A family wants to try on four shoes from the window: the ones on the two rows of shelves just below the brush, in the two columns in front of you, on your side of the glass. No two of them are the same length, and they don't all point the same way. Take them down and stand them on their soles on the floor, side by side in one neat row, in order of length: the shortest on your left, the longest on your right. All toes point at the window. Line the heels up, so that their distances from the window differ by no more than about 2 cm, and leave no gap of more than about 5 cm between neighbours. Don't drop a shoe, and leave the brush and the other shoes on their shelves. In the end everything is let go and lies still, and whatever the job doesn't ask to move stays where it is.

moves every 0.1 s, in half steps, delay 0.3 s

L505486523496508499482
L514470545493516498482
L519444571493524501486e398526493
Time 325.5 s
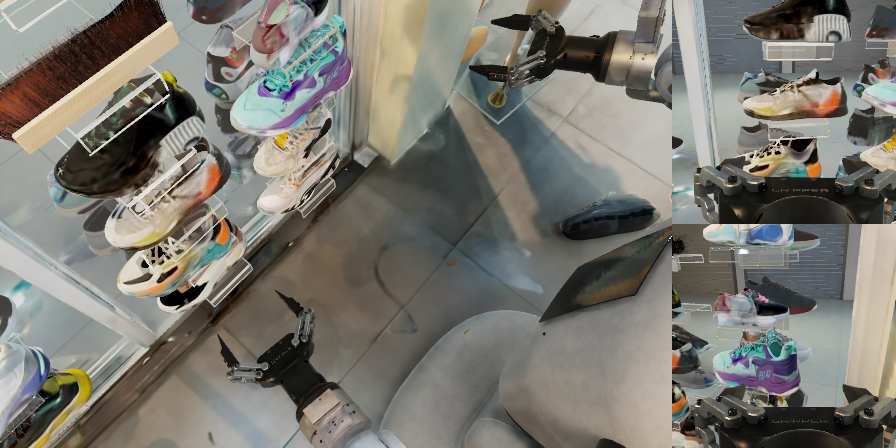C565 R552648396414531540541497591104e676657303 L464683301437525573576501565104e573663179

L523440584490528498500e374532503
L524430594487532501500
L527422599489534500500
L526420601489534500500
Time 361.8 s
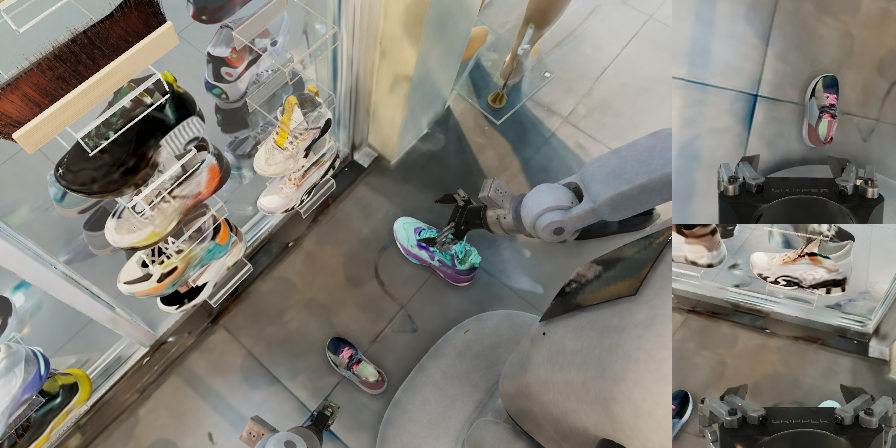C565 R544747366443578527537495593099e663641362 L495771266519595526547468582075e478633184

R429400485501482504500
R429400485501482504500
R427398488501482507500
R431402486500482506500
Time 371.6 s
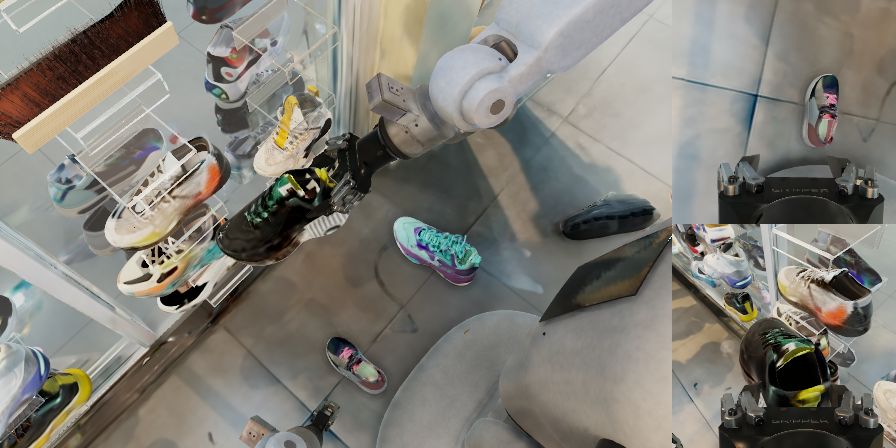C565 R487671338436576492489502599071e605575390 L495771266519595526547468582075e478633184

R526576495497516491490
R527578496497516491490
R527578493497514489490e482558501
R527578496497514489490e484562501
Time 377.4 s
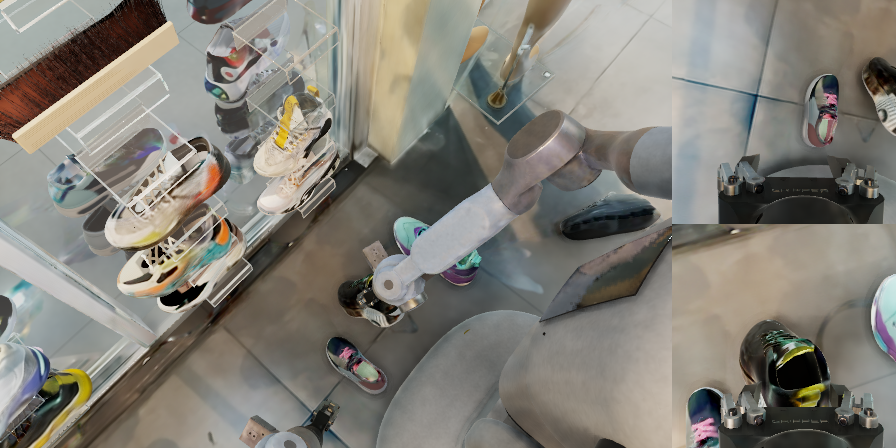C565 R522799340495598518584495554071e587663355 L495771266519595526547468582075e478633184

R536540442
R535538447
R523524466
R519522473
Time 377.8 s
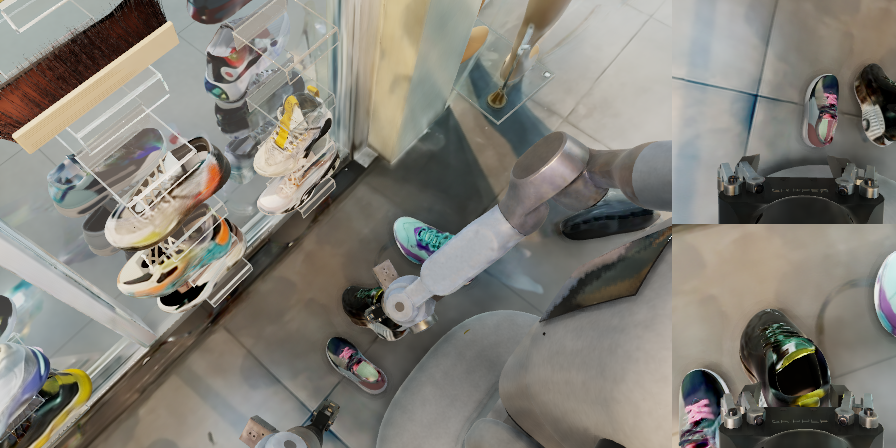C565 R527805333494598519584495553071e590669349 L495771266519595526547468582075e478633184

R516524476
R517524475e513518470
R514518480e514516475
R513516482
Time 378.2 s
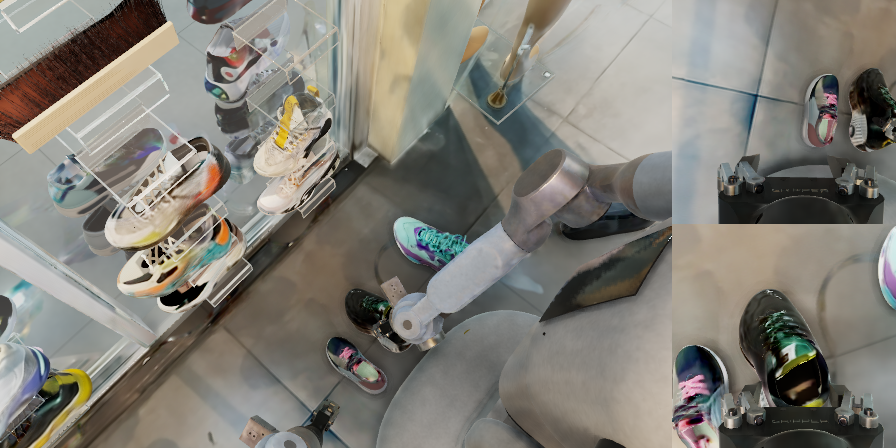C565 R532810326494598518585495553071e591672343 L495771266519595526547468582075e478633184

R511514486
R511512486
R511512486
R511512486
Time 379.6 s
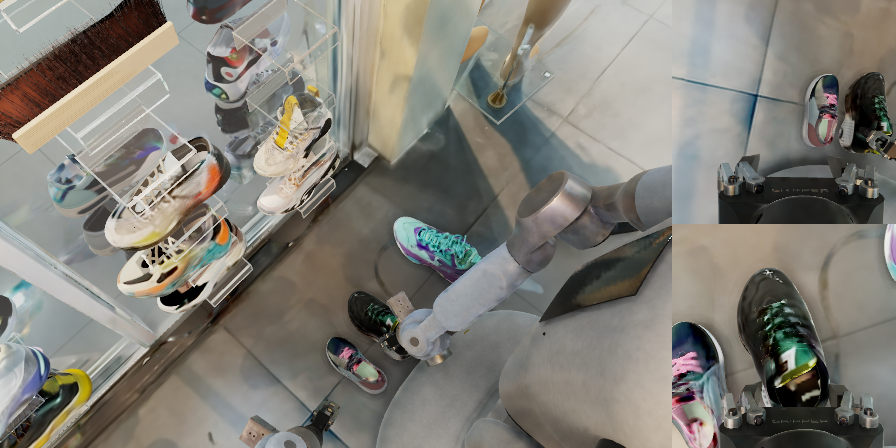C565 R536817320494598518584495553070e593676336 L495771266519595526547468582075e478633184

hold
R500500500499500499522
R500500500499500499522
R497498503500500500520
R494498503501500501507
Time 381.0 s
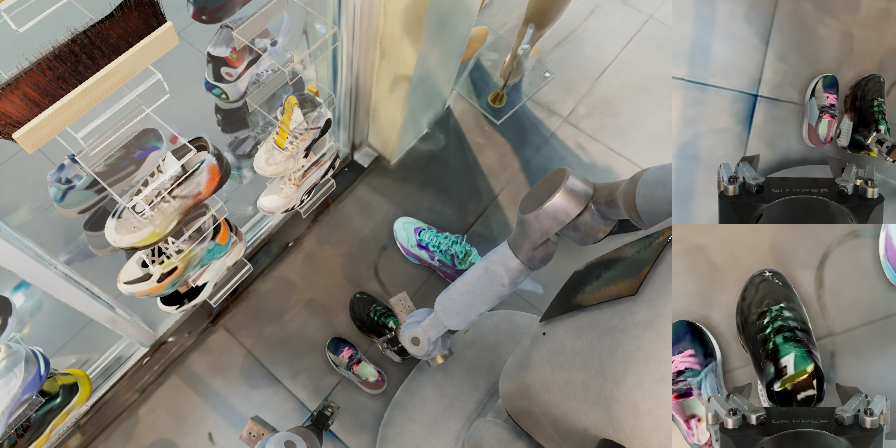C565 R537813320496598519585494553091e594675339 L495771266519595526547468582075e478633184

R481390535503476506460e547462574
R482392548504474507460
R475392549504468510468
R474394551506466509480
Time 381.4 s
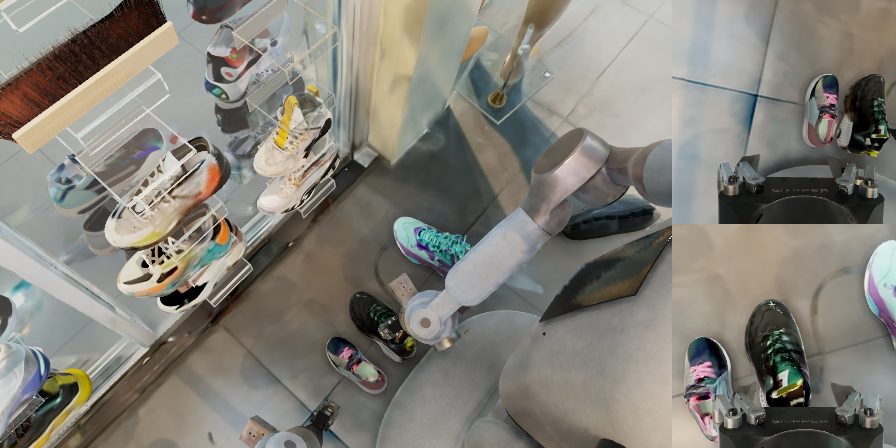C565 R535794325493598520581494559072e600668353 L495771266519595526547468582075e478633184

R474394551507466507489e536444560
R467392546507466510500e538446553
R467394546507468510500
R458392540506468509500
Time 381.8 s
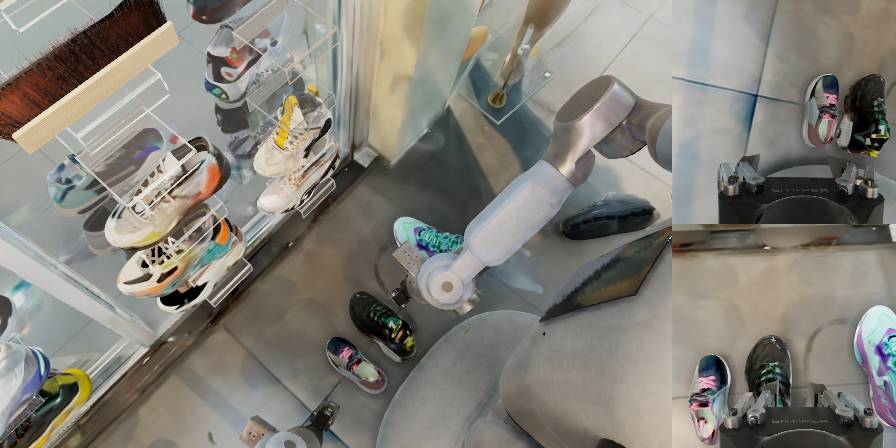C565 R531773337484596522566494575032e607657368 L495771266519595526547468582075e478633184

R454392539507466507500
R450392538508466509500e525448534
R450394535508468509500e525450529
R444396529506470509500
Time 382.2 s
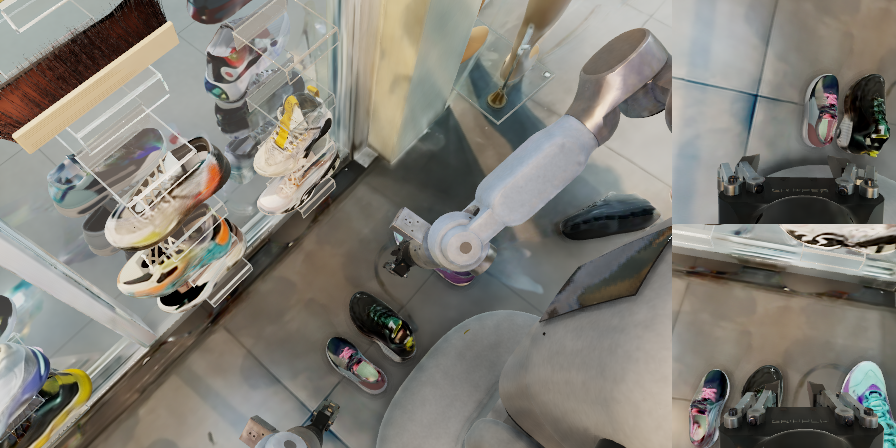C565 R524752346474594522547493588030e612645378 L495771266519595526547468582075e478633184

R437394527507468510500
R435396527508468509500
R435398522507468507500
R426398519508470509500
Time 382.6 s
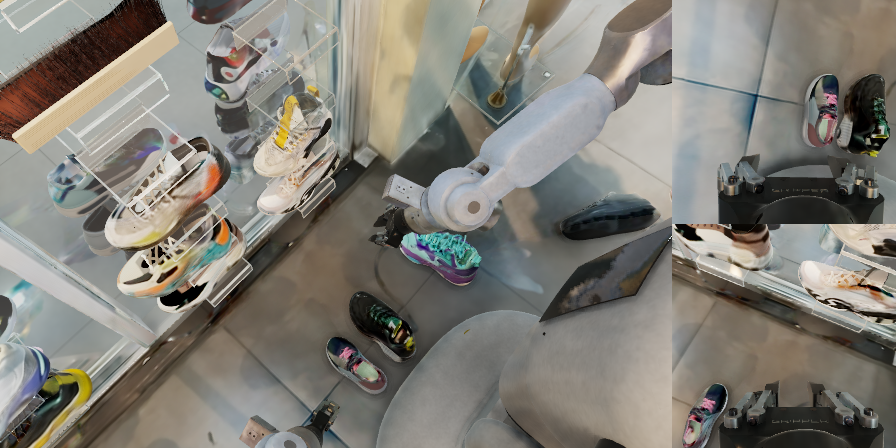C565 R515732353464591519526490596030e615634385 L495771266519595526547468582075e478633184

R426400519508472509500e469426522
R422402512507472507500e462420521
R421404513510472507500
R418410507508472509500
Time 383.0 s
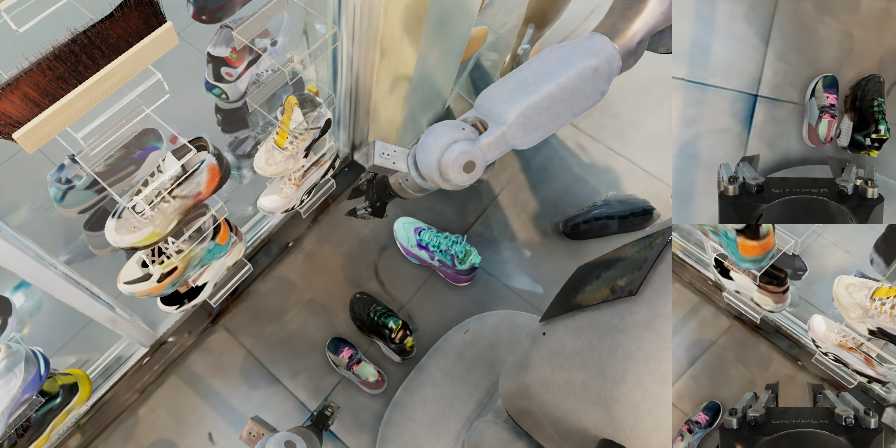C565 R501712356456588515504485599030e613622389 L495771266519595526547468582075e478633184

R417414503507472507500e442396506
R415412505508474506500e435392499
R411412506508476506500
R411416503508476506500
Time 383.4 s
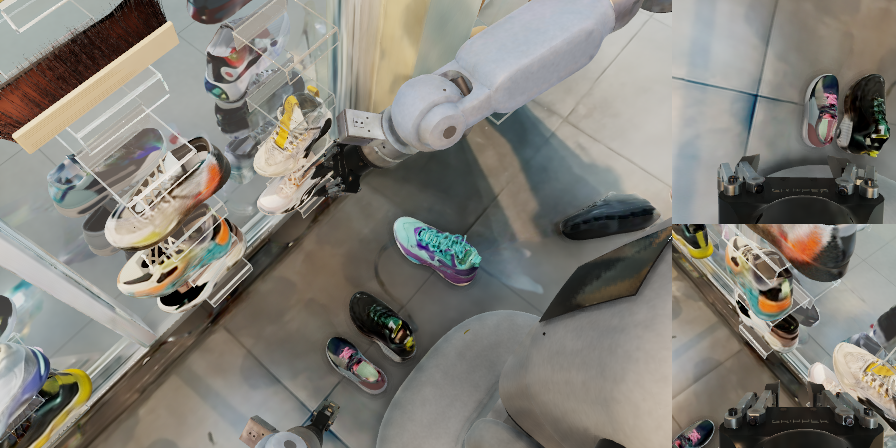C565 R488695356449586509487481597030e605609392 L495771266519595526547468582075e478633184

R412420502508476506500e444426479
R419424500508478506500e447426477
R428432503507482504500
R459462507503492503500
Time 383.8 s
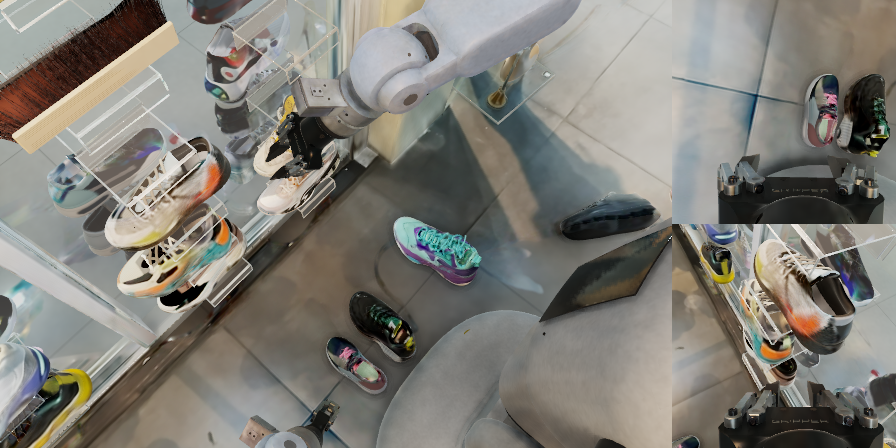C565 R469677355444583502467476591030e592590391 L495771266519595526547468582075e478633184

R486486508
Re497490497
Re497490497
hold
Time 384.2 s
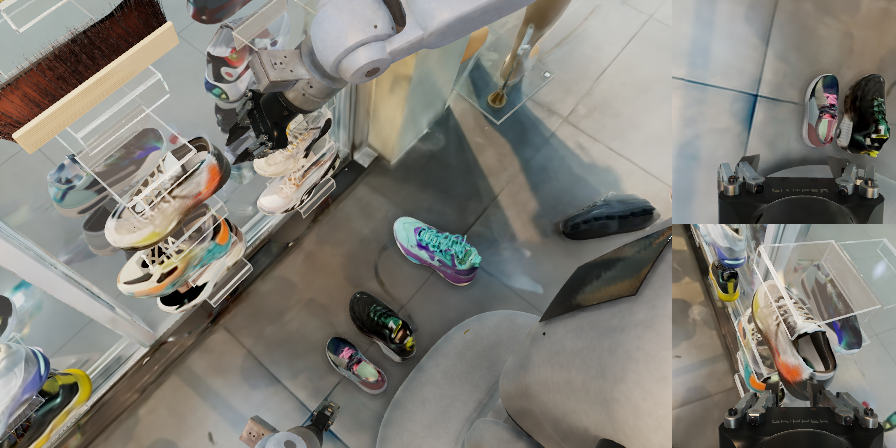C565 R457666354442581499459471586030e585581387 L495771266519595526547468582075e478633184

hold
hold
hold
hold
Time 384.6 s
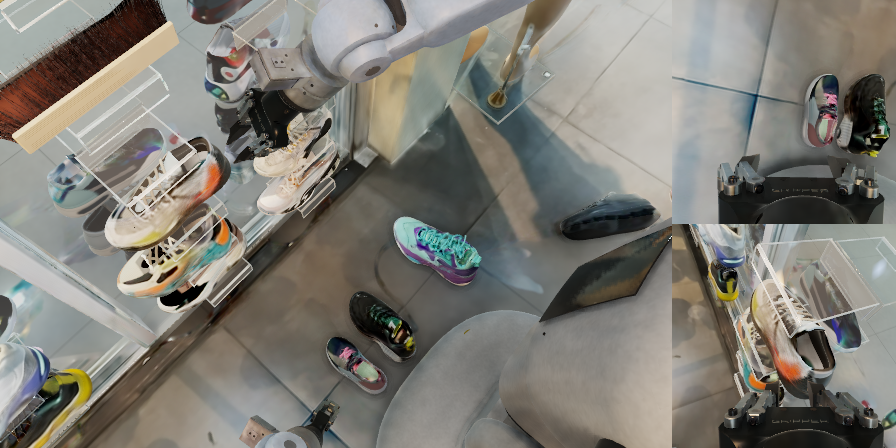C565 R458666355442581499459471587030e585579387 L495771266519595526547468582075e478633184

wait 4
R477502517
R456506532
R444510549
R443514553e449484474
R461510541e461472474
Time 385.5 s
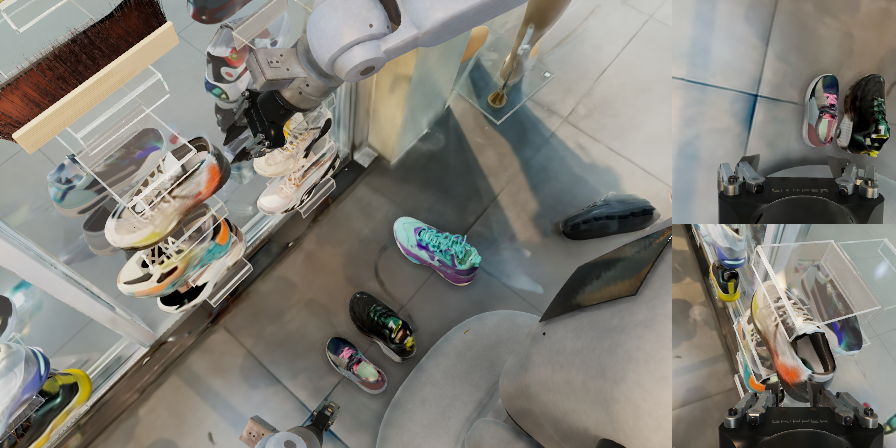C565 R455666356442581498458472586030e583579386 L495771266519595526547468582075e478633184

R463514536
R459526529500502500500
R471524517
R479528512e469502483
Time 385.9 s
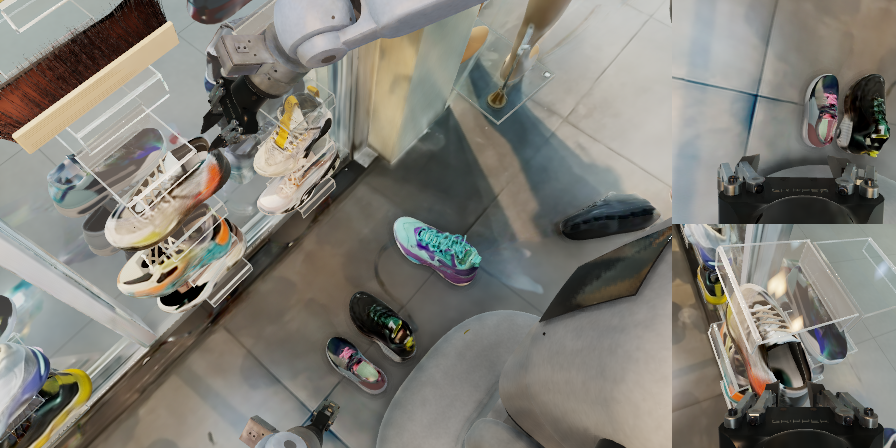C565 R445668363442581498458472586030e574577382 L495771266519595526547468582075e478633184

R477530505e466502480
R479532504
R489518508
R493518504
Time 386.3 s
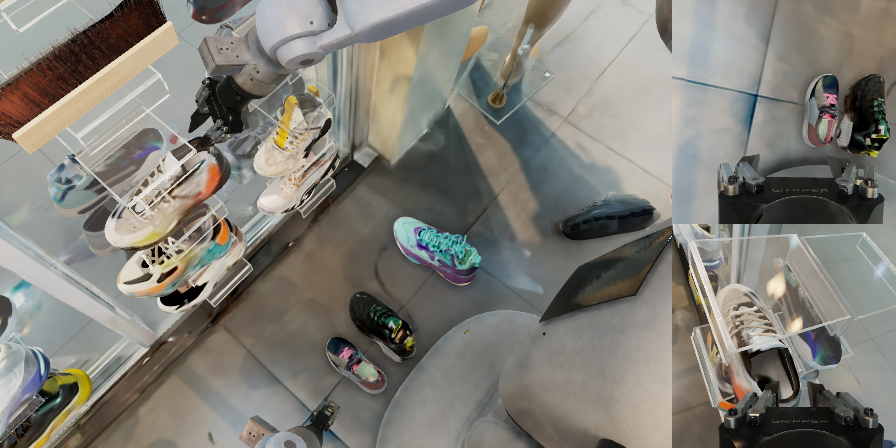C565 R439673365442581498459472587030e568579379 L495771266519595526547468582075e478633184

R489518503
R489520500
R491518503
R497512503
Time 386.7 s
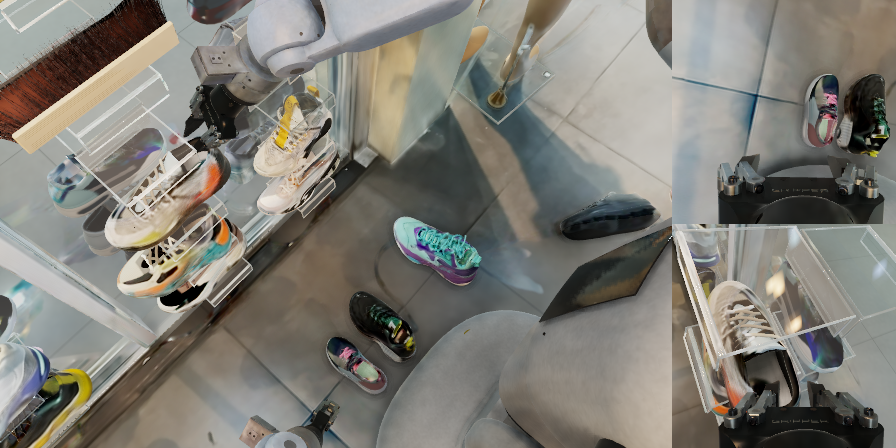C565 R436677365442581499459472587030e564580377 L495771266519595526547468582075e478633184

R500508503499502499470e493496493
R501504501499502499470e494492494
R499498504503500500480
R499500499500498500491
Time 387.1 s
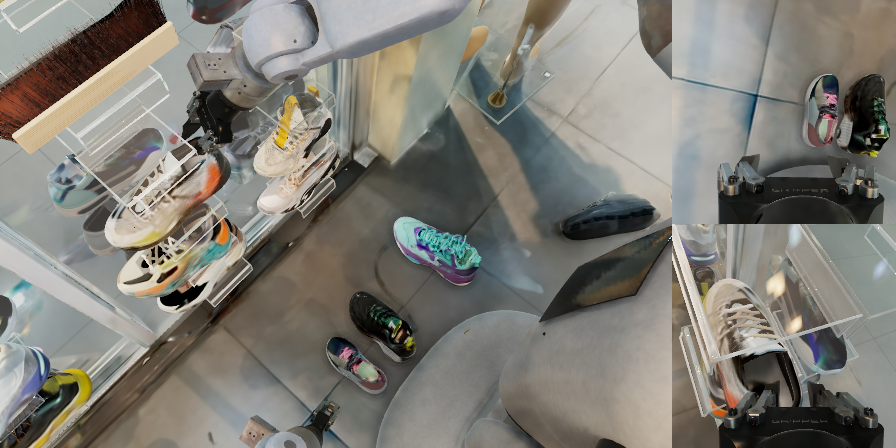C565 R435679365442581498459472587025e563582376 L495771266519595526547468582075e478633184

R499500499500500500491
R500500500500500500491
R500490500
R500480500
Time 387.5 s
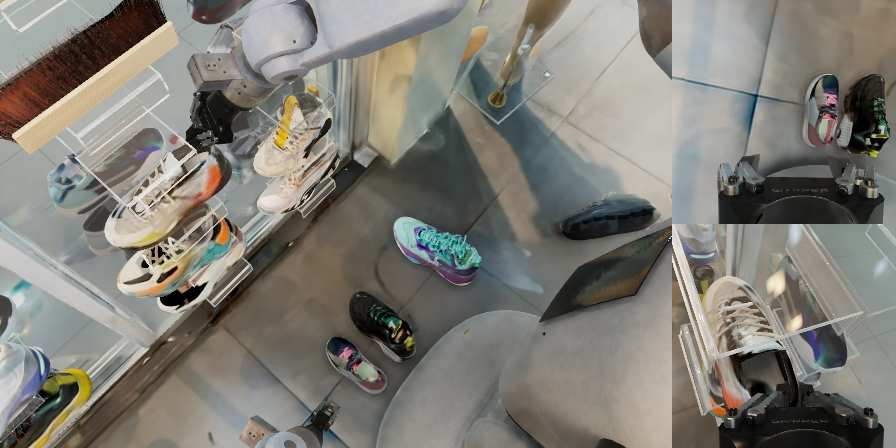C565 R435680366442582499459472587010e562581375 L495771266519595526547468582075e478633184

R499480501
R497486503
R497492503
R497494503
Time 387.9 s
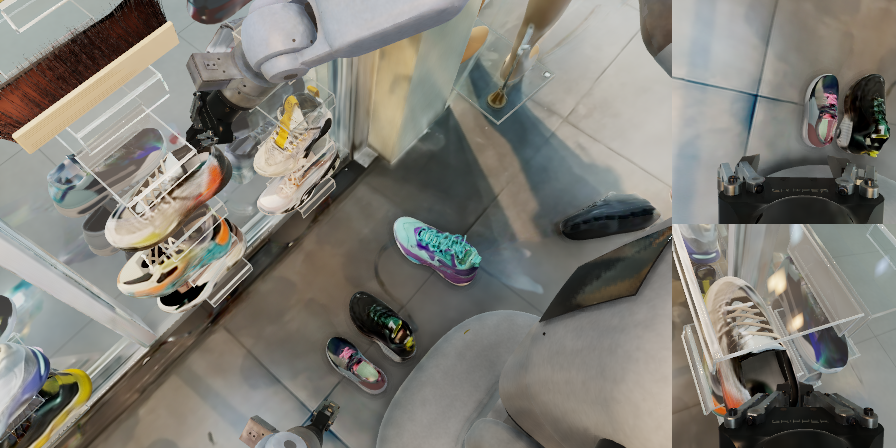C565 R435679365443582499458472587009e562580375 L495771266519595526547468582075e478633184

R497492503
R497492503
R497494503
R500496503
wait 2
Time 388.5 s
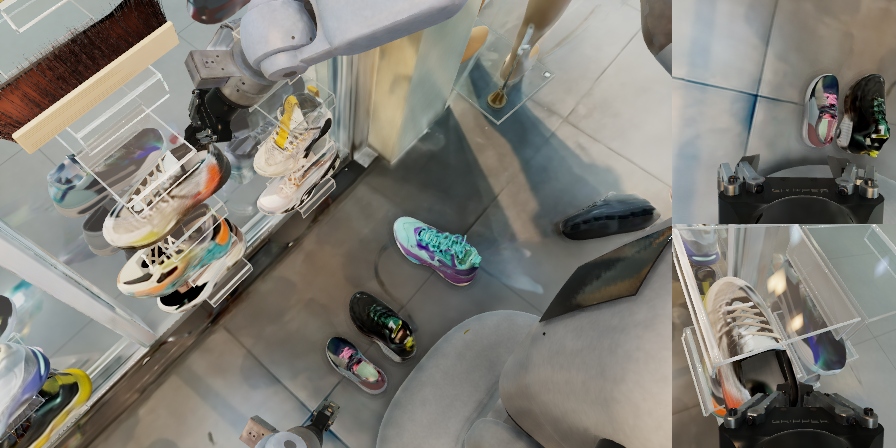C565 R435678365443582499458472587009e562580375 L495771266519595526547468582075e478633184

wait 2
R516498485
R533498471
R549498453
R556500446
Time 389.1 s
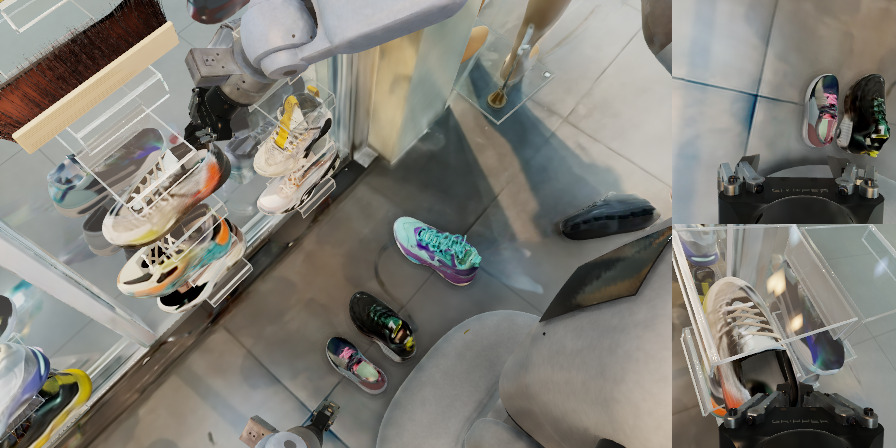C565 R435677365442582499459472587009e563579375 L495771266519595526547468582075e478633184

R559500443
R557502444
R557504444
R559506446
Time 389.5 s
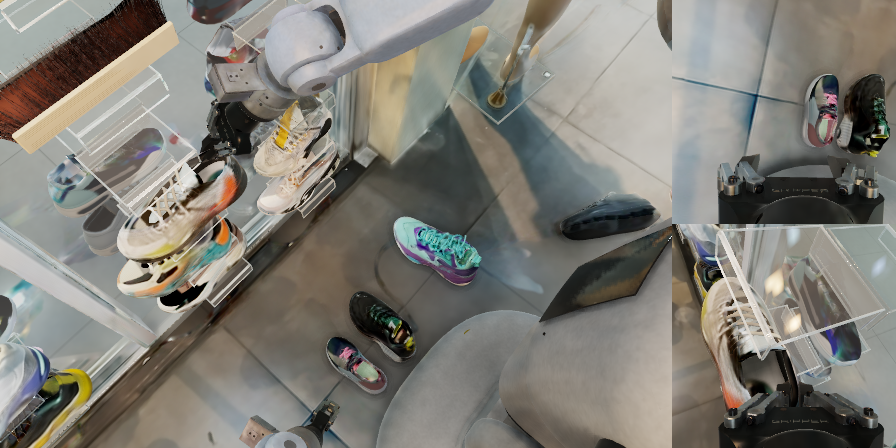C565 R444676358442582499460472587009e569576379 L495771266519595526547468582075e478633184

R561516451499504499492e517480503
R564522457499506499492e511480500
R563536470500508497492
R561546477499512496492
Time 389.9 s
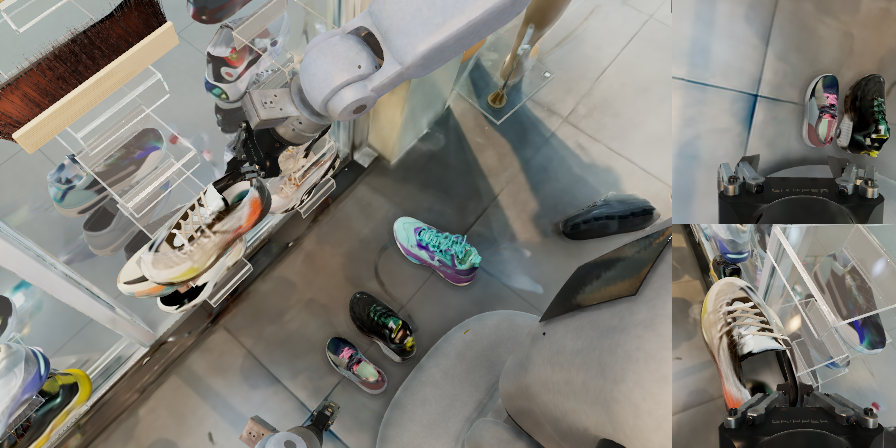C565 R454677349442582499460472587009e574575381 L495771266519595526547468582075e478633184

R557556487499516496492
R555562491499516496492
R551566498497518494492e493528504
R551566501497520494492e491530503
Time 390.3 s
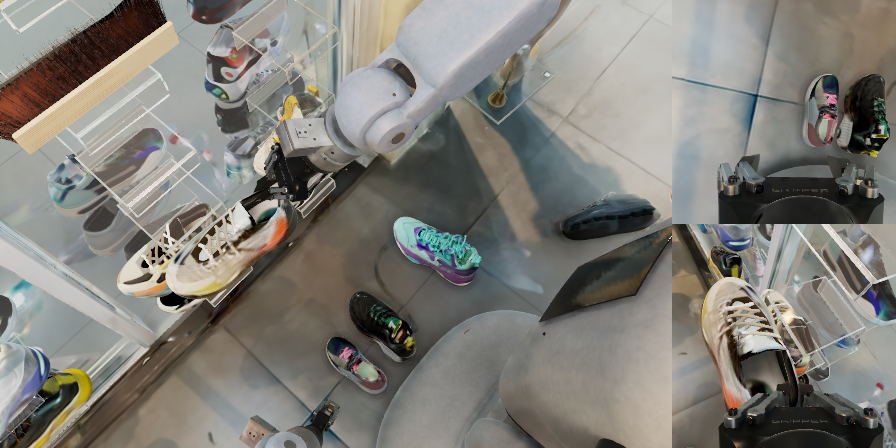C565 R465682344443582504467473590009e577574382 L495771266519595526547468582075e478633184

R548564501499518496492
R551566498497518494492
R551566498497518494492
R549566502499518496492
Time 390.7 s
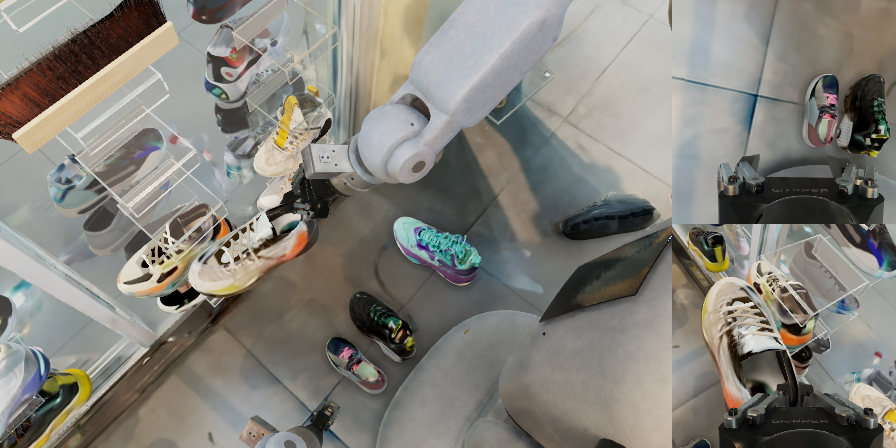C565 R475695344446584511480475595009e576581383 L495771266519595526547468582075e478633184

R551566501499518496492e506564509
R551566501497520494492e508568509
R548564498497520494492
R547562499499518496492
